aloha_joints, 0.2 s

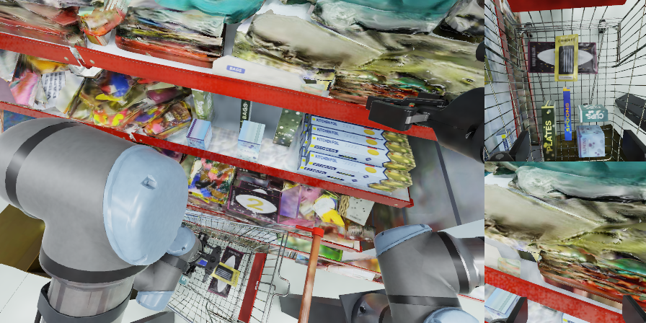R joints -9 -31 -126 -99 34 73, 372 -307 412, 84 0 -54, 2 -100 2, 88. L joints -117 -143 -140 13 86 91, 239 91 -231, -4 -6 -100, -88 47 0, 87. Camera 130 -12 655, 50 -10 -86, -11 -99 5
[-2.044, -2.495, -2.448, 0.230, 1.507, 1.584, 0.99, -0.149, -0.548, -2.206, -1.729, 0.587, 1.269, 1.00]

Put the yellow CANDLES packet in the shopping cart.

[-2.044, -2.494, -2.449, 0.230, 1.507, 1.585, 1.00, -0.149, -0.548, -2.206, -1.729, 0.587, 1.269, 1.00]
